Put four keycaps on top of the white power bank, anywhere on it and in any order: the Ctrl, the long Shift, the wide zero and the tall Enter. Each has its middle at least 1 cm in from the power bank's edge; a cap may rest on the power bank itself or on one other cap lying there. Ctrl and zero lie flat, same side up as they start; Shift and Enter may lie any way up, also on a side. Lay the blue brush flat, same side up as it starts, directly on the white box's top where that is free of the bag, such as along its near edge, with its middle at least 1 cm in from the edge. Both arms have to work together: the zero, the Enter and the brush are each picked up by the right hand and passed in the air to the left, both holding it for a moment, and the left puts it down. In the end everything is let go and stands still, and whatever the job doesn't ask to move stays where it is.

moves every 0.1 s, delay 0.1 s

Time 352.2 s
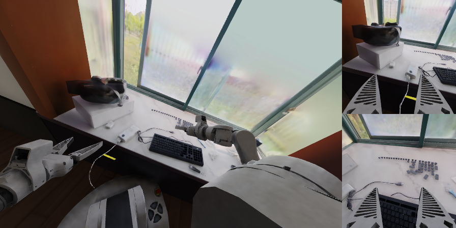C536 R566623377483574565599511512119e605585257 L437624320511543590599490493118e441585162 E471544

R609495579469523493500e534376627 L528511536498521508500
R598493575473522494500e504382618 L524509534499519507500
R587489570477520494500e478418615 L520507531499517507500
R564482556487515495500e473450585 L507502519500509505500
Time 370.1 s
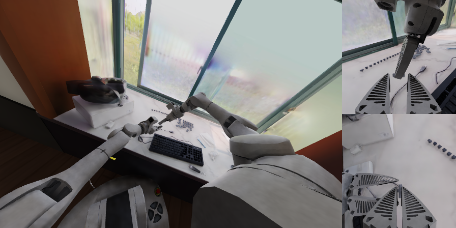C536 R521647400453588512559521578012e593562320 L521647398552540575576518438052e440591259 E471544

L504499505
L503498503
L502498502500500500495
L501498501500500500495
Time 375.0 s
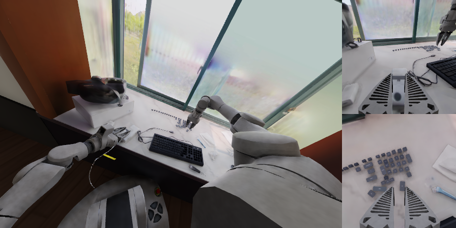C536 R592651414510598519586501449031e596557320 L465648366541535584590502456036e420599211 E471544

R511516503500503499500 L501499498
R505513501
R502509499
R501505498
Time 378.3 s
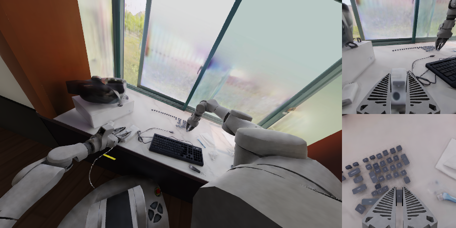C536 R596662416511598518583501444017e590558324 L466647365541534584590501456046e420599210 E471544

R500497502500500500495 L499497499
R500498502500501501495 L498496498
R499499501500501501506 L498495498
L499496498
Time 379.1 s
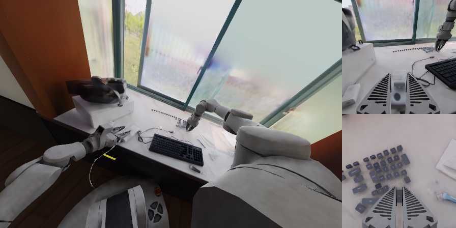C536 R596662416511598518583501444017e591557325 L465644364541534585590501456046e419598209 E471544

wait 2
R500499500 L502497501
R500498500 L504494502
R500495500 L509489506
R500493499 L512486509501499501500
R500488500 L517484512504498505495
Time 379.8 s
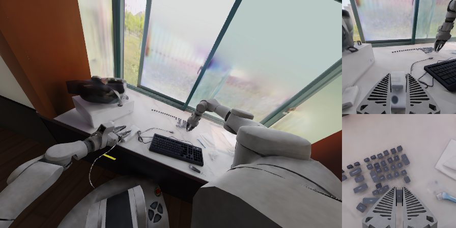C536 R596660416511598518583501444017e591556324 L467642365541535584590501456046e420599210 E471544

R499484501 L521486512506497508495
R487478500 L525489512507497510492
R477475498501499500500 L526494511508496512494
R460476496504497504500e522485487 L525495511509496512500
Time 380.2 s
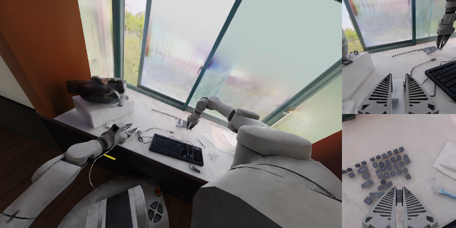C536 R592654415510598518583501445017e595553323 L477638369533533588590516460037e425601212 E471544

R448479494505497506500 L524494511509496512500
R443482494507496509500 L524496510509496512500
R441487493508494511500 L526494511509496513500
R439492490508493513500 L526495512509496513500
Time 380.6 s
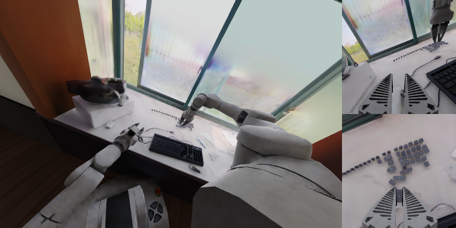C536 R569646412498597526586515451017e603549317 L487637373523528593587537468036e432604216 E471544

R435493490509493514500 L523495512508496512500
R434493489509493514500 L524495512508496511500
R434493489509492514500 L525495513509496512500
R436499485509492514500 L522497517507496510500
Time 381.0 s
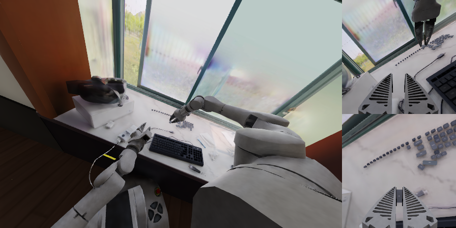C536 R540639410473589537584540464017e609547311 L498637377513520597580555478036e440605223 E471544

R438513475507492512500 L518496520506497508500
R445518472505492510500 L511496522504499505500
R446501486507493511500 L506498522502500502500
R462499493505496508500 L503497518
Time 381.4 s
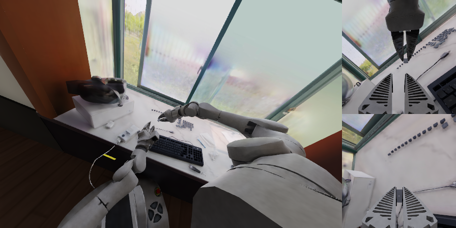C536 R514638404453577543577560479017e610551307 L504638384508516598575564483036e447604232 E471544

R476500495503497504500 L502497513
R489500498 L500496507
R496501499e499507498 L500496504
Re499506497 L500497502
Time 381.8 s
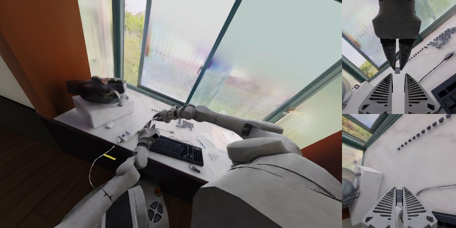C536 R505636403446572544574565484017e610554307 L504638388508516598575564483036e448603237 E471544

R503511494 L500497502
R502506497 L500497501
R502502500 L500497501
L500498501
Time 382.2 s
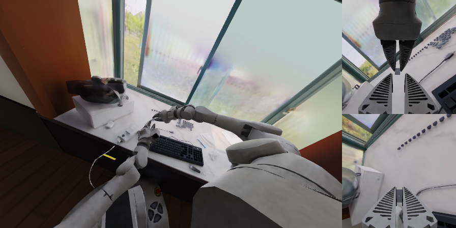C536 R505638402446572544574565483017e609555307 L504637388508516598575564484036e448603237 E471544

hold
hold
hold
hold
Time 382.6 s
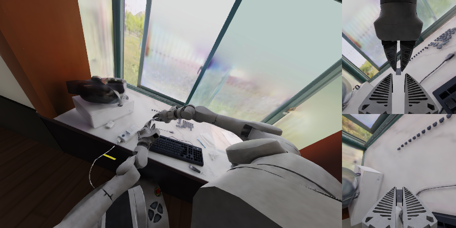C536 R506638402447572544574565484017e609555307 L504637388508515599575564484036e448603237 E471544

hold
L500500502
L501500504
L501501509
L501501512
L501500515
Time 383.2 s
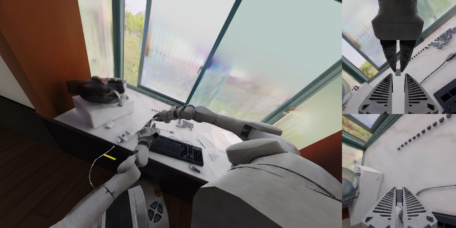C536 R506638402447572544574565484017e609555307 L505637391508515598575565484036e449602239 E471544

L502500516
L501500513
L500499510
L500500506
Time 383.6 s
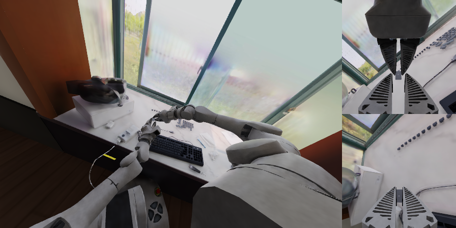C536 R506638402447572544574565484017e609555307 L505638396508515598575565484036e450600244 E471544

L500500504
L500500502500500500495
L499500501500500500495
L499500500500500500492
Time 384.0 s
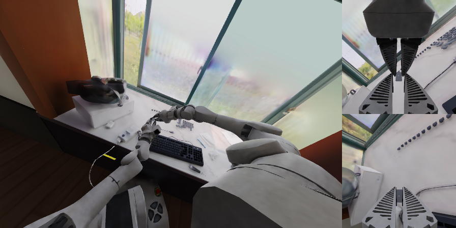C536 R506638402447572544575565484017e609555307 L505638397508515599575565484032e451600246 E471544

L500500500500500500492
L500500500500500500492
L500500500500500500492
L500500500500500500492
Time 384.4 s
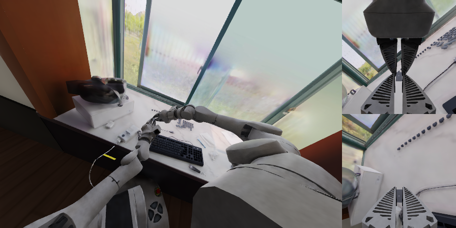C536 R506638402447572544574565484017e609555307 L505638397508515599575565484020e451600246 E471544

L500500500500500500492
L500500500500500500495
L500500500500500500495
L500500500500500500506
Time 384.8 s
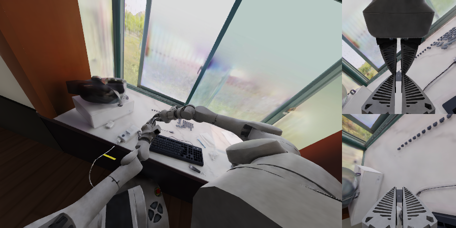C536 R506638402447572544574565484017e609555307 L505638397508515599575565484017e451600246 E471544

hold
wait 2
R500500500500500500514
R500500500500500500511
R500500500500500500506
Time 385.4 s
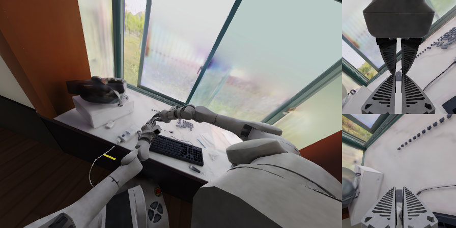C536 R506638402447572544574565484021e609555307 L505638397508515599575565484017e451600246 E471544

hold
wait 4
R501499499
R502498498
R503494496
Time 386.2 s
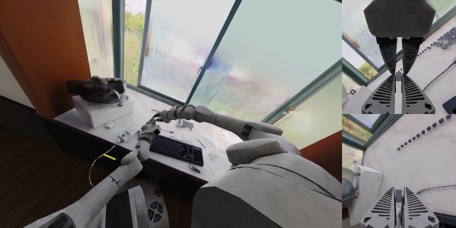C536 R506638402447572544575565484027e610555307 L505638397508515599575565484017e451600246 E471544

R505490495
R508485493 L498501497
R510483491 L497502495
R524506473495498497500 L493506487499500499500
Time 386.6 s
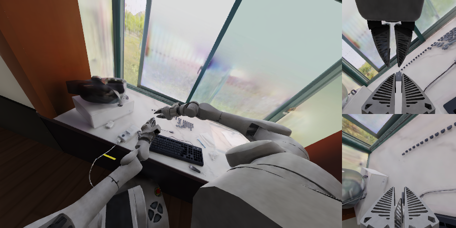C536 R507627404446569547573567487027e612551305 L505637397508514599575565484017e450600245 E471544

R535515468493496495500e510503476 L489508481499501499500
R552523469491492491507e508504481 L483510476495505496500
R566530470490489488507 L478509474493508493500
R573531477491487486505 L471508473491511491500
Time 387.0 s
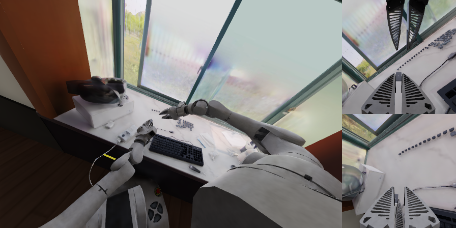C536 R521626398448575540579560490031e614552300 L500638390514517598577560479017e443602237 E471544

R572524485493485485500 L470508472489514489500
R571512493495483486500 L466505471489515488500
R565497504497483488500e481513528 L466505470488516488500
R560492508498484489500 L467506471488516489500
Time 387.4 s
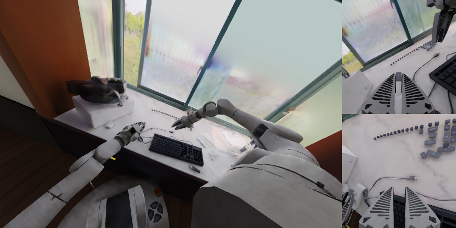C536 R553640390461590520592539503033e613551303 L487640379536527589580540455017e424600226 E471544

R557494505497484490500 L467504474489515489500
R556498500496484491500 L466505476490514489500
R565493507498484489500 L465505476490514489500
R575494506498482487500e493484516 L466507478490513491500
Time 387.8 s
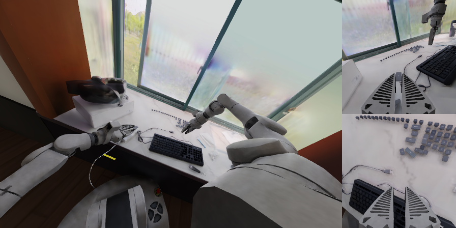C536 R577645388474596507595524521033e606552312 L475641367560531574573516433017e410593223 E471544

R583499501496480485500e492492513 L466508481491511492500
R588505498494479483500e492498511 L472511484495507494500
R592508495493477482500e491502510 L476513487497503497500
R580510495494479485500 L485511491
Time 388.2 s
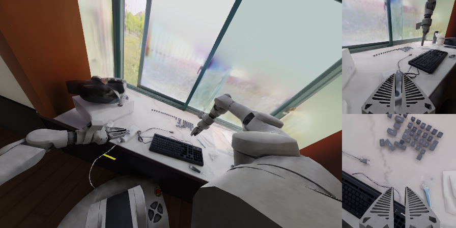C536 R602648389489599500592510537033e605550315 L464645358573530561564502423017e404588228 E471544

R564512495494483488500 L490508495
R529513501498492496500 L496504498
R508515504
R504513501
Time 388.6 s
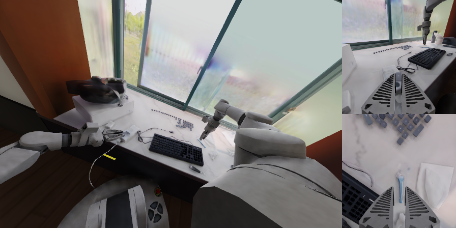C536 R624653388503600494585500552033e602552317 L461647356573531561563501423017e404587228 E471544

R501509500
R498505500
R497503500
R497502500
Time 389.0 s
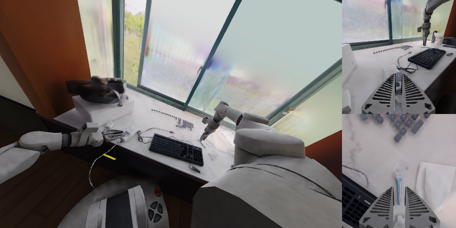C536 R626656388503600494585500553033e601554318 L460647356574531560563501423017e404587228 E471544

R497501501
R497501501
R496500501
R497500501
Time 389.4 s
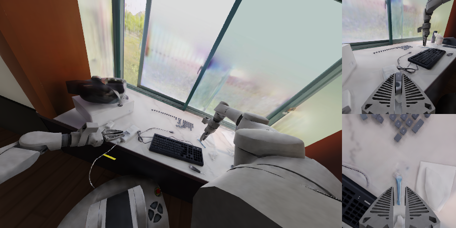C536 R626656388503600494585501553033e601554318 L460647356574531560563500423017e404587228 E471544

hold
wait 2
R499502500 L500502500
R500504501 L500505500
R501506500 L501509500
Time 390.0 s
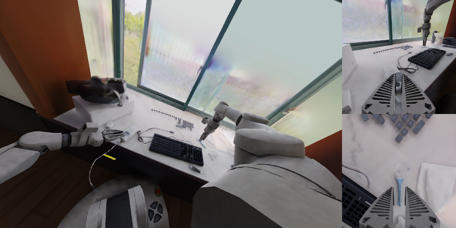C536 R625657388502600494585501553033e601554318 L460648356574530561563500423017e404587228 E471544

R501508500 L501512499
R501509499 L500511499
R501509499 L500509500
R501507499 L501506500
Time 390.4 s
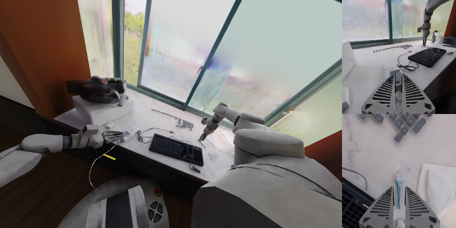C536 R625659388502600495585501553033e599555318 L460651356574530561564500423017e405588230 E471544

R500506499 L501504499
R500505499 L500503499500501501514
R501504499 L500503499500501501512
R501502500 L500500500500500501507
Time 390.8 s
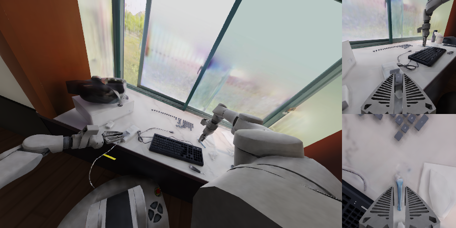C536 R625662388502600494585501553033e598556319 L460652357574530560563500423024e405588231 E471544

L501499499
R501501500500500499495 L499497499
R501500499500500499495 L498495499
R500500499499500500492 L497492499
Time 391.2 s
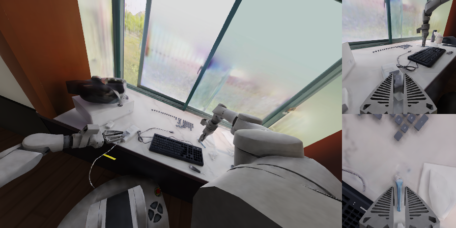C536 R625662388503600495585501553030e598557319 L461650356574530560563501422027e405587230 E471544

R501500499499500500492 L496491498
R501500501500499500492 L496492497
R501499500500500500492 L497495497
R501500500500500500492 L497498498e495496499
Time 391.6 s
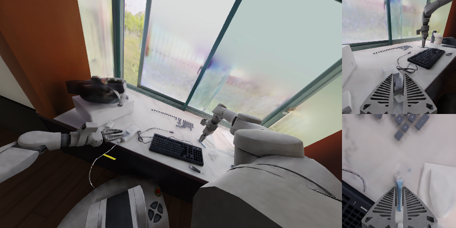C536 R625662388502600494585501553019e598557319 L460647356574530560563501422027e403587228 E471544

R500500500500500500492 L497498499e495496500
R500500500500500500495 L496496500
R500500500500500500495 L496494500
R500500500500500500506 L496494500
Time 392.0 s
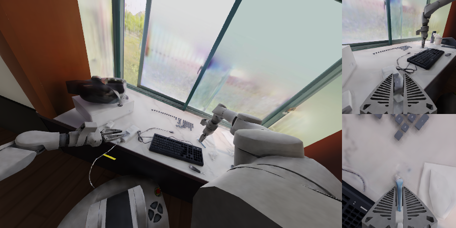C536 R625662388502600494585501553018e598557319 L460645355574531560563501422027e402586227 E471544

L497497500
L498500500
L498501500
hold
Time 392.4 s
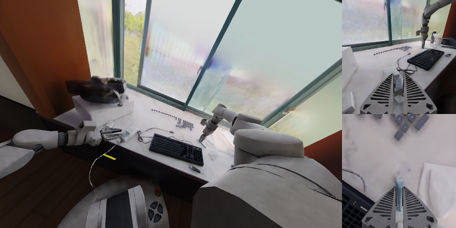C536 R625662388502600494585501553018e598557319 L459644355574531560563501422027e401585226 E471544

hold
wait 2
R500499500500500500508 L502497501
R500498500 L504494503
R501495500 L509490506
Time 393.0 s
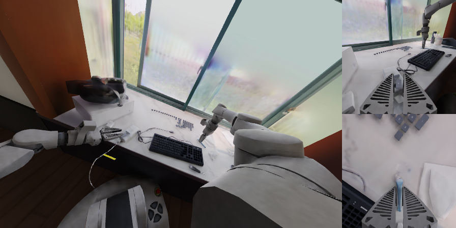C536 R625662388502600494585501553018e598557319 L459644355574531560563501423027e401585226 E471544

R501493499 L513486508501499501500
R499488500 L519485509503496504509
R498484501 L523488507503494506509
R488479503 L525493504504493508506
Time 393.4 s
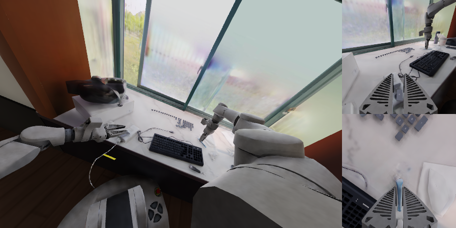C536 R625659388502600494585501553018e599555318 L465638360570532565567505426033e402586223 E471544

R478475504 L524497503505491509500
R463476506501504503500 L527499502505490510500
R452478508501506505500 L529499502505490510500
R439484509501510509500 L530496503505490510500
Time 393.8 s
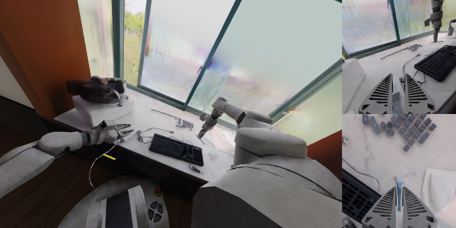C536 R614650389500600494586503551018e601551318 L474636363554536576575520437035e406590217 E471544

R429488511502513512500 L529495503505489510500
R429492508502514513500 L527494504505489509500
R430496504501515513500 L526494505505490508500
R425487514503517515500 L526494506506490509500
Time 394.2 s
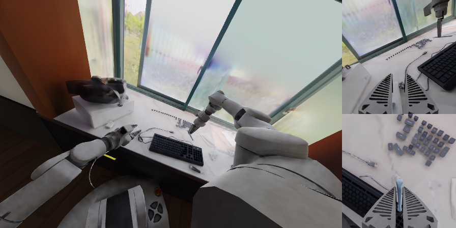C536 R588647391484599497592516536018e599550321 L484635365536537586579536451035e416596216 E471544

R415483518504520517500e502494500 L526493506506489510500
R412485515503521518500 L527493507506488510500e546517511
R408485515503522518500 L526493508506488509500e550514513
R404488512501523519500 L526496507505489508500
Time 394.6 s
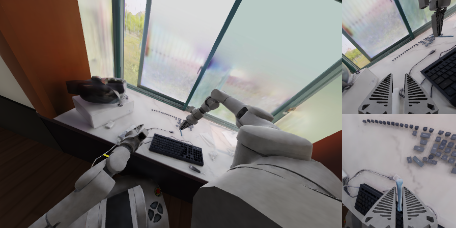C536 R567643395470595504593528523018e599548322 L493633367518534592579551466035e429602220 E471544

R400487512501525520500e518505479 L523495507505490509500
R399487512500526521500e518504478 L520498512504492507500
R404490510499526520500e516506479 L516499517503494505500
R424495506499521516500e510508485 L510499520502496504500
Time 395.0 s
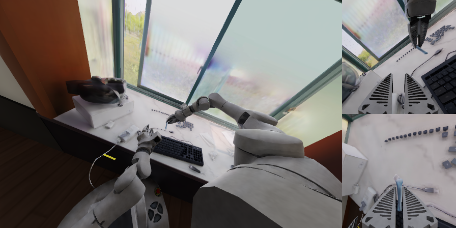C536 R530638401449584519585552500018e603551316 L502633371499529596576562481035e447605228 E471544

R447500503500514510500 L506500520
R467502501500509506500 L502500516
R476500501500506505500 L501499512
R488499501500503503500 L502498507
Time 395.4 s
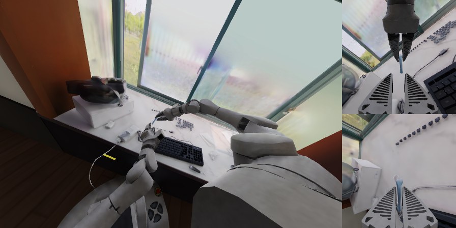C536 R510636402442576529576563486018e606553313 L504635377496529596575565484035e453604234 E471544

R494499500 L501497504
R497498500 L501497502
R497498500 L501498502
R498499500 L501498502
R498499500 L501498502
R498499500 L501498501
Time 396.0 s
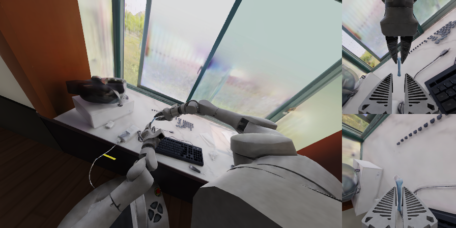C536 R507637402441575530575565484018e606554312 L504635378496528596575565484035e453604235 E471544

hold
hold
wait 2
L500500502
L500501504
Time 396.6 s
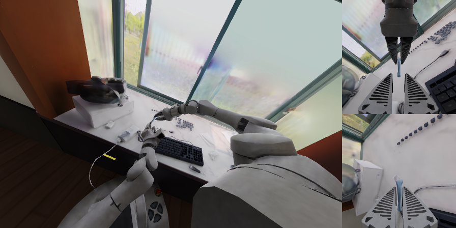C536 R507636402441575530574565484018e606554312 L504634379496528596575565484035e453603235 E471544

L500503509
L500504513
L499504516
L499505518
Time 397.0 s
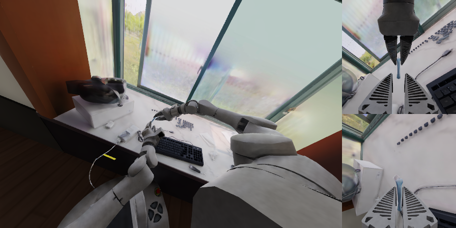C536 R507636402441575530574565484018e606554312 L504635382496528596575565484035e453603237 E471544

L500505518
L500504518
L500502515
L500501511
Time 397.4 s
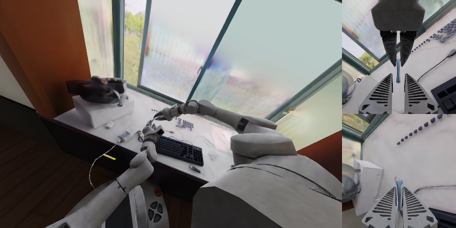C536 R507636402441575530574565484018e606554312 L504638389496528596575565484035e454601243 E471544

L500501506
L499501504
L499500502501500500495
L500500500501500500495
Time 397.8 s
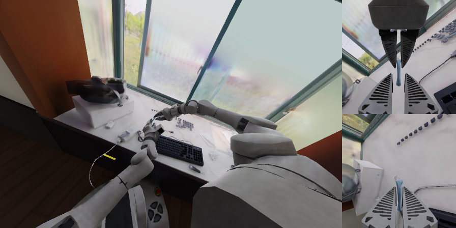C536 R507636402441575530574565484018e606554312 L504638392496528596575565484035e455600246 E471544

L500501499500500500492
L500502499499500500492
L500502499499500500492
L500501499500500500492
